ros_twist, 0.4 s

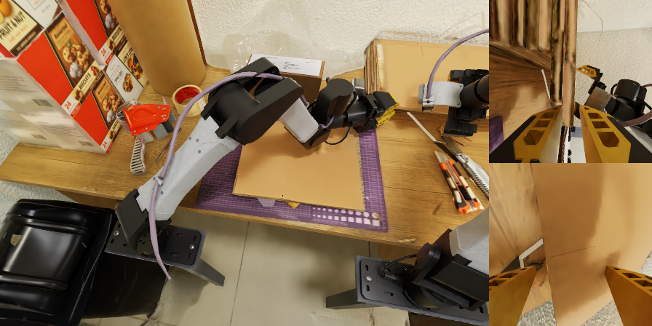R 430 -382 68, 46 0 -89, 89 -3 46, 94. L 410 -244 78, 37 -92 -8, 4 -7 100, 22. Camera -88 -7 581, 49 17 -85, 18 -98 -9

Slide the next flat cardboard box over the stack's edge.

right_twist: {linear: {x: 0.001, y: 0.001, z: 0.000}, angular: {x: 0.00, y: 0.00, z: 0.00}}
right_gripper: {position: 0.094}
left_twist: {linear: {x: 0.019, y: 0.000, z: 0.001}, angular: {x: 0.00, y: 0.00, z: 0.00}}
left_gripper: {position: 0.021}
